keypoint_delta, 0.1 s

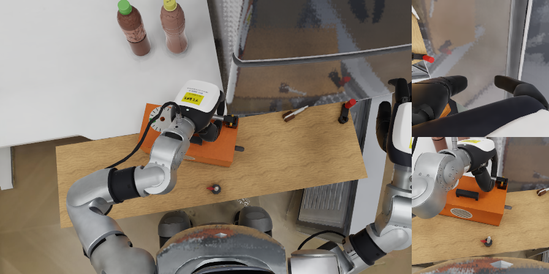R 374 610 220, 1 60 80, -4 -80 60, 38, tips -19 95 190, -19 148 198, -18 100 111, -38 101 108, -57 106 101. L 35 751 208, 49 87 -5, 18 -5 98, 12, tips 10 107 186, 11 135 192, 12 102 112, 31 108 109, 50 113 101. Camera 891, 0 98 21, 100 0 0

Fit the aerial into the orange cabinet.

R500500500500504497499497503t500500500i500499500m500500500r500500500l500500500 L500504500499500493501499507t500499500i500500500m500500500r500500500
